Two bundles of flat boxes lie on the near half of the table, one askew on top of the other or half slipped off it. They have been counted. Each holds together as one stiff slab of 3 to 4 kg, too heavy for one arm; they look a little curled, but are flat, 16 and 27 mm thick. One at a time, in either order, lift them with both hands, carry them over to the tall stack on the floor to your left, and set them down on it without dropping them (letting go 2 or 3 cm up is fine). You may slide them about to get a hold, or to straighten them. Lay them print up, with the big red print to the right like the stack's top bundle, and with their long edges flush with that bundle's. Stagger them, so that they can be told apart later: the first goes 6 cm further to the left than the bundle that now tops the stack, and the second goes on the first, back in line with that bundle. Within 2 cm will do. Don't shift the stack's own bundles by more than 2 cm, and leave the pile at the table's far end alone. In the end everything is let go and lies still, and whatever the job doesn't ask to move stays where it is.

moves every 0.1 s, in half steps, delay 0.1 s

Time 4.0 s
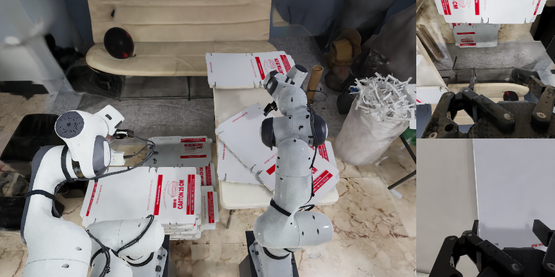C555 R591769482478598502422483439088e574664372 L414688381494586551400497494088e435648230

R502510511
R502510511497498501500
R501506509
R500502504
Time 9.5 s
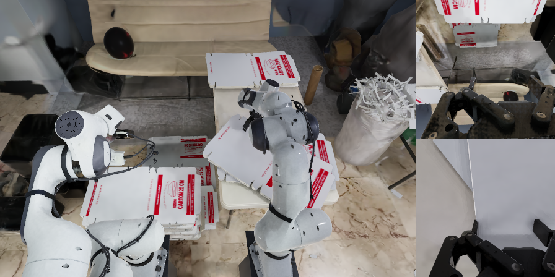C555 R559781464479598496440485422089e561654365 L414688381494586551400497494088e435648230

R455508462495494502500
R460508466495494502500
R466508470497494503500
R467508468497496503500
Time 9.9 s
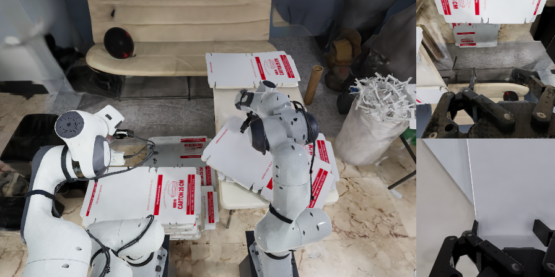C555 R555781461480598495443484420088e560652364 L414688381494586551400497494088e435648230

R458510463497494503500e492488488
R455508460497492503500
R442512448494490504500e487482484
R442504450497492503500e484478479
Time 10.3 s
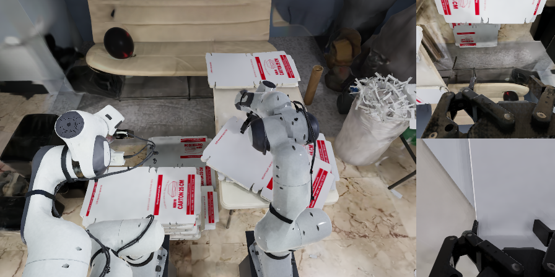C555 R555781460480598495445484418088e561652363 L414688381494586551400497494088e435648230

R441506448497494503500
R435504439494490504500e486476475
R500500500500500500500
R500500500500500500500
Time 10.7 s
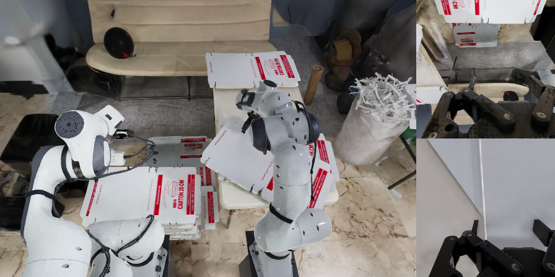C555 R557780460480598494445484418088e561652364 L414688381494586551400497494088e435648230

R497498507
R515498510
R509502499
hold
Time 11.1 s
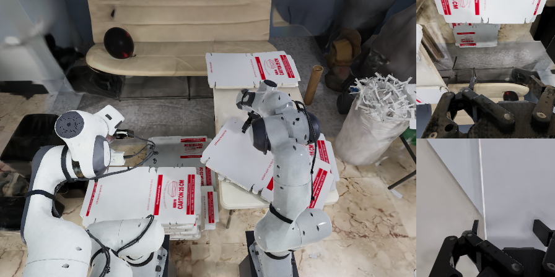C555 R557780461481598495445484418088e561652363 L414688381494586551400497494088e435648230

hold
hold
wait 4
R500488500500504500500 L502506507
R499474502500508500500 L503514516500502496500
